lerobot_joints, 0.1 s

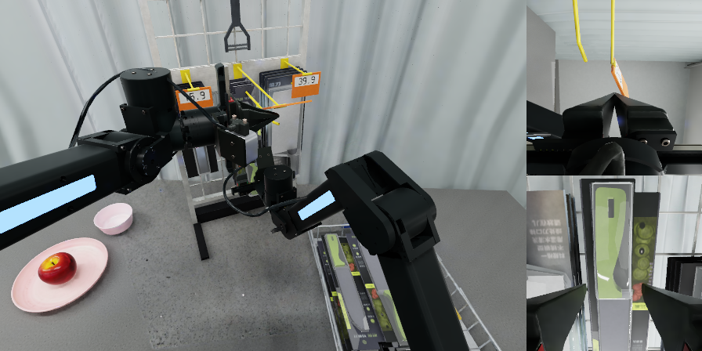R joints 27 131 74 50 10 1, 562 -2 263, 95 29 -11, -30 96 0, 62. L joints -22 87 72 12 50 91, 358 -32 517, 31 -95 -2, 2 -1 100, 0. Camera -57 3 709, 80 -4 -60, -6 -100 -1
{"right_j1.pos": 26.8, "right_j2.pos": 130.5, "right_j3.pos": 73.9, "right_j4.pos": 50.5, "right_j5.pos": 9.8, "right_j6.pos": 0.6, "right_grip.pos": 72, "left_j1.pos": -22.1, "left_j2.pos": 87.2, "left_j3.pos": 72.4, "left_j4.pos": 12.4, "left_j5.pos": 50.1, "left_j6.pos": 90.9, "left_grip.pos": 0}

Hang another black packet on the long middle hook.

{"right_j1.pos": 26.8, "right_j2.pos": 130.7, "right_j3.pos": 73.6, "right_j4.pos": 50.9, "right_j5.pos": 9.7, "right_j6.pos": 0.6, "right_grip.pos": 77, "left_j1.pos": -22.1, "left_j2.pos": 87.2, "left_j3.pos": 72.4, "left_j4.pos": 12.4, "left_j5.pos": 50.1, "left_j6.pos": 90.9, "left_grip.pos": 0}
